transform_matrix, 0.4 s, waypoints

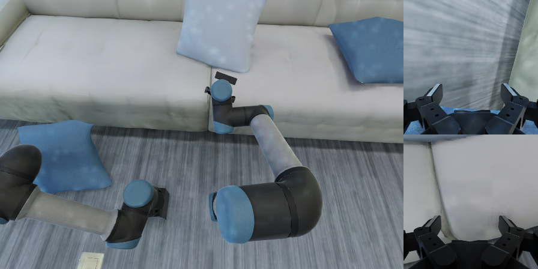R 477 -69 417, 57 -3 -82, -26 -96 -14, 85. L 166 975 130, 66 -1 -75, 74 15 65, 85. Camera -156 -19 1214, 46 3 -89, 6 -100 0
right matrix: 0.785 -0.255 0.565 0.477 -0.289 -0.957 -0.031 -0.069 0.549 -0.138 -0.824 0.417; gripper: 0.085
left matrix: -0.106 0.744 0.660 0.166 0.989 0.149 -0.009 0.975 -0.105 0.652 -0.751 0.130; gripper: 0.085

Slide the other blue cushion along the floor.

right matrix: 0.838 0.159 0.521 0.395 0.015 -0.963 0.270 0.085 0.545 -0.219 -0.810 0.352
left matrix: -0.201 0.716 0.669 0.124 0.967 0.256 0.017 0.908 -0.159 0.650 -0.743 0.127
